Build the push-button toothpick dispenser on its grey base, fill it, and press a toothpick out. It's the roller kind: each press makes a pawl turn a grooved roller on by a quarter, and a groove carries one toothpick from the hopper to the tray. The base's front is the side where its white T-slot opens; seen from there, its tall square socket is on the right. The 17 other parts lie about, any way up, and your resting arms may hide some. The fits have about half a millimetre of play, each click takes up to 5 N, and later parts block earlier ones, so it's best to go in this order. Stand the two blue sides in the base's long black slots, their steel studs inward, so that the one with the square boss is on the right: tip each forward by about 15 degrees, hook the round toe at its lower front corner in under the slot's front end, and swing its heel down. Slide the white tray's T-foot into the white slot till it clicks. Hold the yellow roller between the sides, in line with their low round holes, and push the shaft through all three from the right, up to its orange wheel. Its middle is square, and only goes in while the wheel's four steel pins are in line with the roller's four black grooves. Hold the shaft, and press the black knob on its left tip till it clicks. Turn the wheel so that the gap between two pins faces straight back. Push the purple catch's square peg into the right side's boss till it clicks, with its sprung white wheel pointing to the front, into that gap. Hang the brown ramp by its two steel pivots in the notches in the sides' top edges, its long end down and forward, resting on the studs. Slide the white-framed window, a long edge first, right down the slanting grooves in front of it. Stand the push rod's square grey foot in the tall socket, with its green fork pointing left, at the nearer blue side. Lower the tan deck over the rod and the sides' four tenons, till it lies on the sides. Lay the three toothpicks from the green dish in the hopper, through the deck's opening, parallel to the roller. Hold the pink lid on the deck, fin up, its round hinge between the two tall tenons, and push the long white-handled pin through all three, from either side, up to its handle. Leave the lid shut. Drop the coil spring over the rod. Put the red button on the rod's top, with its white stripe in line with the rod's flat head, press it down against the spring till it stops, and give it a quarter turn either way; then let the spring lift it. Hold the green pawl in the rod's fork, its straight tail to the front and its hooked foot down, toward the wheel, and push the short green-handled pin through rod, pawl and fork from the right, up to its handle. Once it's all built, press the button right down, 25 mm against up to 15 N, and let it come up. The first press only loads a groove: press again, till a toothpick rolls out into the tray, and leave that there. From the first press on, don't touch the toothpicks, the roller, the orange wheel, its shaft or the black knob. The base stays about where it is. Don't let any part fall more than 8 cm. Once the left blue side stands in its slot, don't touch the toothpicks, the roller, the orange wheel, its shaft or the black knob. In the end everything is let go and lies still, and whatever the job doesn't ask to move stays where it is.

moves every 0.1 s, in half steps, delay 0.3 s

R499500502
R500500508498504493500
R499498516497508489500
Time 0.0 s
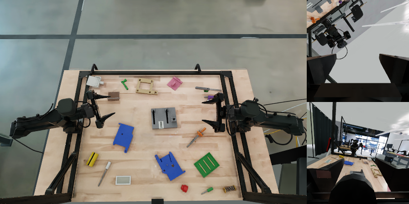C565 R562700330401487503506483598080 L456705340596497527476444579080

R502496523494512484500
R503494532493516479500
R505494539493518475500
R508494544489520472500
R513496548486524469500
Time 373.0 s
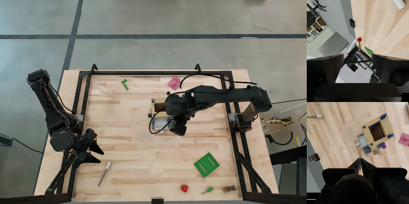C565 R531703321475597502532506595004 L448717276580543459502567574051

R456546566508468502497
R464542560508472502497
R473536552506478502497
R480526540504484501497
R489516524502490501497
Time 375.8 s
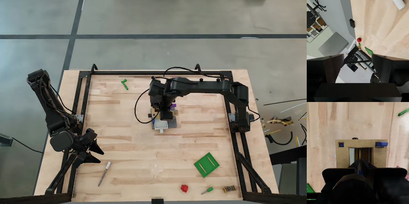C565 R516727344473596499493499600004 L448717276580543459502567574051

R500512500
R500510500
R500510500
R500506500
hold
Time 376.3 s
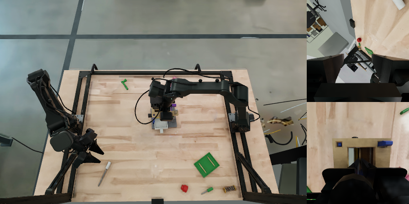C565 R516730344473596499493499600004 L448717276580543459502567574051

hold
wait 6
R500500500500498500514
R500498500500498500506
hold
hold
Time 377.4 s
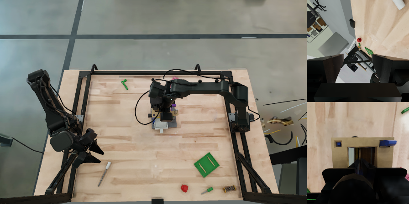C565 R516731344473596499492499600004 L448717276580543459502567574051

hold
hold
hold
R499490502
R500478500
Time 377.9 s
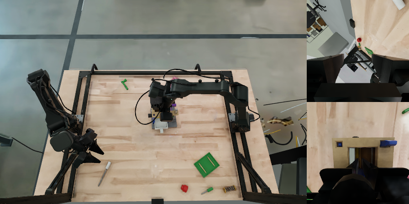C565 R516731344473596498492500600008 L448717276580543459502567574051

R500468500
R501464498
R501474498
R501476498
R501472498
R501466498
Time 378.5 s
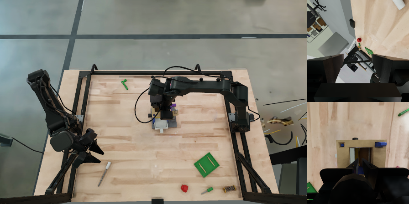C565 R516726344474596498492500600008 L448717276580543459502567574051

R501468498
R501478498
R501490498
R501494498
hold
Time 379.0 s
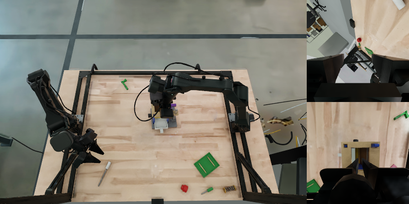C565 R516720344474596498492500600008 L448717276580543459502567574051

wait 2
R502496494500502500500
R505490481498508499500
R514484465497514497500
R521476450495520495500
R528472439494526492500
R535468435494528492500
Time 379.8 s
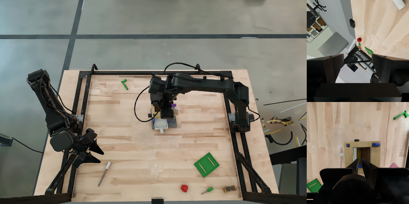C565 R517718342474597498495500600008 L448717276580543459502567574051

R540466434494530492500
R540466439496530493500
R539470445498528493500
R536474454497524495500
R528480466497518495500
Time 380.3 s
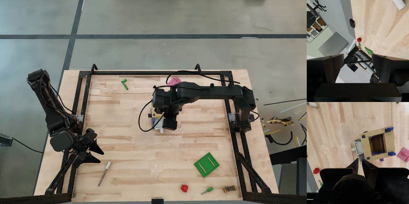C565 R524710326481598500518503598008 L448717276580543459502567574051

R518488482499512498500
R508494494
hold
hold
hold
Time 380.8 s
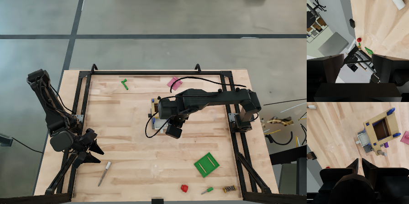C565 R531705317485599503534502594008 L448717276580543459502567574051

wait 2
R501502496
R502508486500502500500
R503518474501506498500
R507526460501512496500
R510536449499514496500
R516544438499518496500
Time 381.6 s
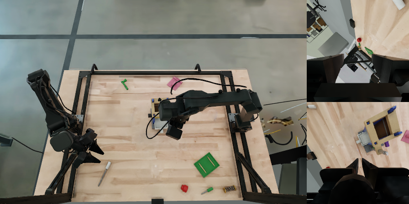C565 R531706316485599503535502594008 L448717276580543459502567574051

R521548433501520496500
R529552427502522499500
R538556426502522499500
R544560425502524499500
R552560427502524499500
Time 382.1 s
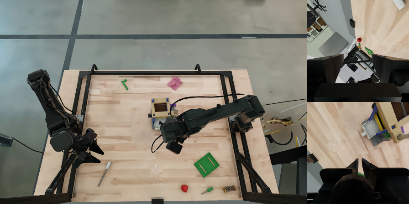C565 R535716302489599507548499588008 L448717276580543459502567574051

R557560431504526501500
R562560437503524503500
R564556443505524505500
R566552452505522505500
R563550462505520505500
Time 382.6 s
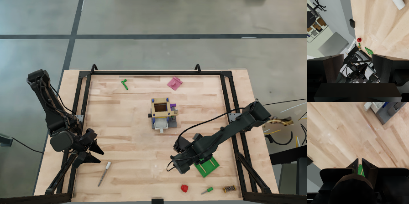C565 R546729285491599513563496577008 L448717276580543459502567574051

R561546470502520507500
R555540476502518507500
R547532480502516507500
R539526488501512504500
R529520492501508504500
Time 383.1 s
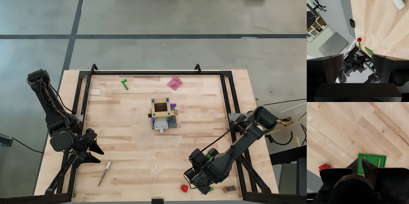C565 R564743274488597520578497563008 L448717276580543459502567574051

R517512499
R506504500
hold
hold
hold
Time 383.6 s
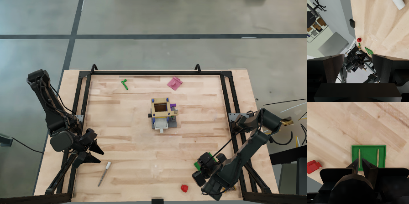C565 R571748272485596523582499557008 L448717276580543459502567574051

hold
R503504497500500500509
R504508493500502500509
R505510491500502500506
R502508492
R499506498
R498508499
R499510502
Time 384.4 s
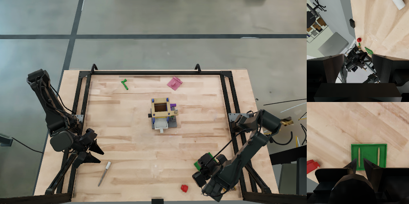C565 R572749271486596523583499556016 L448717276580543459502567574051

R499512502
R499508502
R500506500
R499508502
R498510501
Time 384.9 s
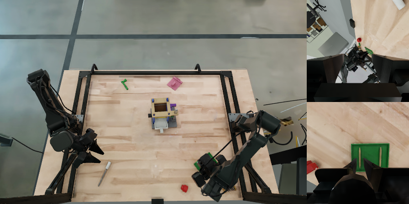C565 R571751271485596523583499556016 L448717276580543459502567574051

R498512501
R498508501
R499506502
R499508502
R500510500
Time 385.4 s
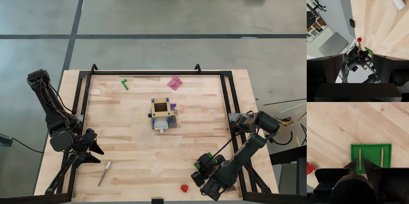C565 R571754271485596523583499556016 L448717276580543459502567574051

R500506500
hold
R500500500500500500484
R500500500500500500484
R500500500500500500493
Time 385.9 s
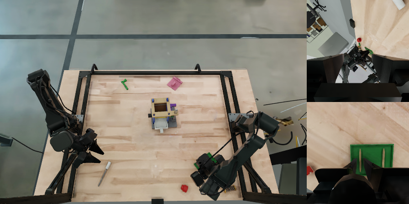C565 R571755272485596523583499556016 L448717276580543459502567574051

hold
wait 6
R499488502
R499476502
R500476500
R501488498
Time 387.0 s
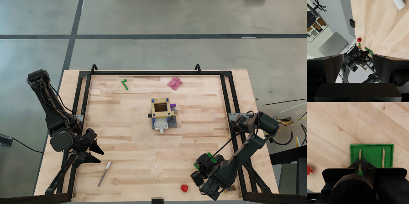C565 R571755272485596523583499556004 L448717276580543459502567574051

hold
hold
hold
R496496501
R489492503499496498497
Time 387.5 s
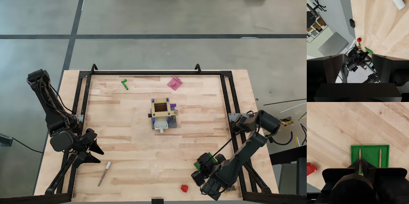C565 R571752272486596523583499556004 L448717276580543459502567574051

R477484506499494498497
R466476511499490496497
R455468518498488493497
R449460525498484493497
R443454532495482495497
R438450541495480495497
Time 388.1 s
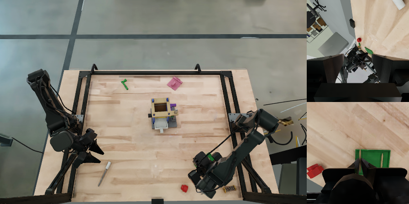C565 R566748273487597521580498560004 L448717276580543459502567574051

R436446550495478495497
R438442557497476495497
R440438564497476497497
R444436571496476499497
R449436575496476501497
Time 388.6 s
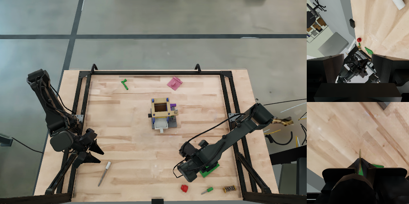C565 R551737283490598515569495572004 L448717276580543459502567574051

R457436579496476501497
R465438579496478501497
R474442578498478501497
R479446573499480504497
R485450566501480504497
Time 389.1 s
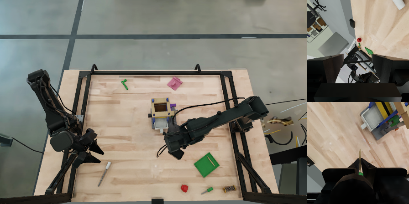C565 R539723299490599509554498584004 L448717276580543459502567574051

R492458558501484504497
R497466547499488504497
R496476534499490502497
R498484520499494502497
R500494506
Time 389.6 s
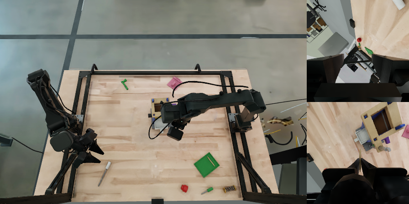C565 R534709318486599505538501592004 L448717276580543459502567574051

hold
hold
hold
hold
R495502505502498501497
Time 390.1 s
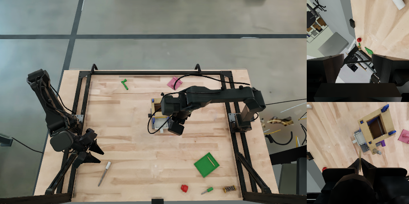C565 R533706321485599504535502594004 L448717276580543459502567574051

R483510516501490502497
R464520531501480504497
R451528546502470507497
R446534559504466507497
R446536566505464510497
R449536569507464510497
R457534565508466509497
R468526553506474508497
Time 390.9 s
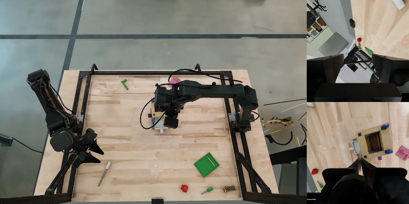C565 R525712330480598501517502598004 L448717276580543459502567574051

R480516534505484505497
R492506514501494502497
hold
hold
hold
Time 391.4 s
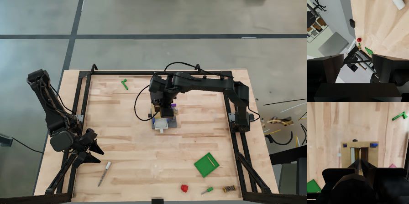C565 R516720345473596499492499600004 L448717276580543459502567574051

hold
R498510499
R499518498
R499522498
R499518498
R500518500
R500516500
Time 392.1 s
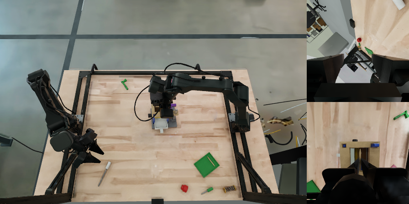C565 R516722345473596498492499600004 L448717276580543459502567574051

R501516498
R500514500
R500512500
R498510499
R500508500
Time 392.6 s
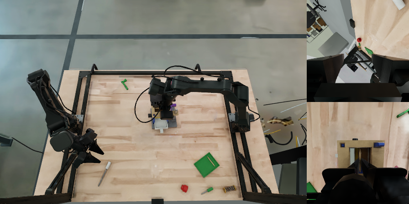C565 R516725344473596498492499600004 L448717276580543459502567574051

R500510500
R500512500
R500510500
R500510500
R500512500
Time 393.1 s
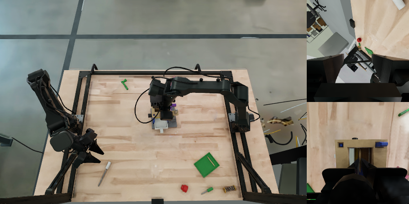C565 R516728344473596498492499600004 L448717276580543459502567574051

R500512500
R500512500
R500510500
R500506500
hold
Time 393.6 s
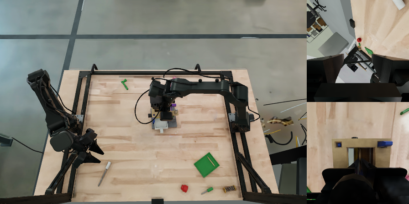C565 R515730344473596498492499600004 L448717276580543459502567574051

hold
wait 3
R500500500500500500514
R502500499500500500506
hold
hold
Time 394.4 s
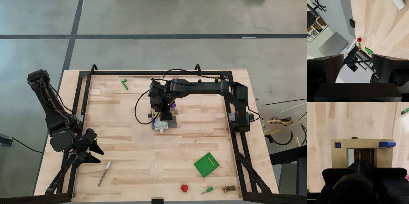C565 R515731344473596498492499600004 L448717276580543459502567574051

hold
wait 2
R500488500
R502476501
R498468499
R496466499
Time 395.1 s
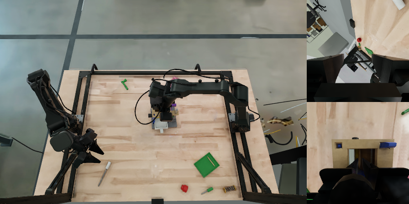C565 R515731344472596498492500600008 L448717276580543459502567574051

R497476497
R499476498
R499470498
R498466499
R499466498
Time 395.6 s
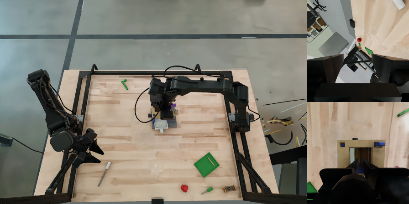C565 R516726344474596498492500600008 L448717276580543459502567574051

R499476498
R498488499
R498496499
R497496497
R497496497
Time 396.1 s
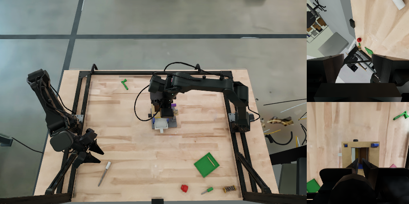C565 R516720344473596498492500600008 L448717276580543459502567574051

R498496499
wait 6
R502474492
R514430479
R519416476
R512452487
R503490497
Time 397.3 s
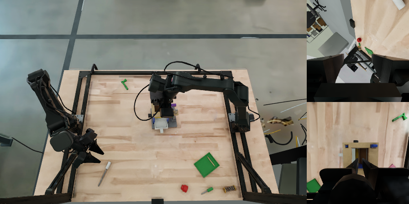C565 R516716343473596498492500600008 L448717276580543459502567574051

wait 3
R499502496
R501504490501502498500
R502508480499504498500
R504512470497508497500
R507516460495510495500
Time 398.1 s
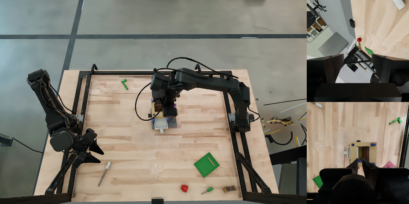C565 R518707340473596498492500600008 L448717276580543459502567574051

R510518451495512495500
R514522444495516495500
R518524438495518495500
R522528431496518493500
R527530429496520493500
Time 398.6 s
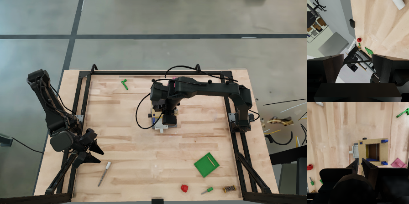C565 R520711331477597498500502600008 L448717276580543459502567574051

R532534426496522491500
R537534423496524493500
R543534423498526493500
R549536424500526494500
R554536428500526494500
